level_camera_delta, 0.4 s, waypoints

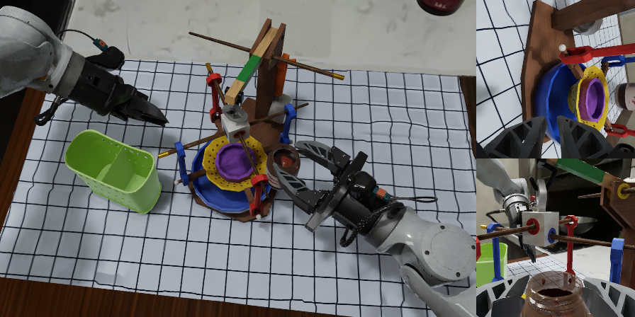R 81 619 284, -79 0 62, 62 1 79, 46. L -141 678 388, 76 64 -12, 59 -75 -31, 9. Camera 806, 0 91 42, 100 0 0

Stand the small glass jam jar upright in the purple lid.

R466500520501488501454 L500500501500500500499
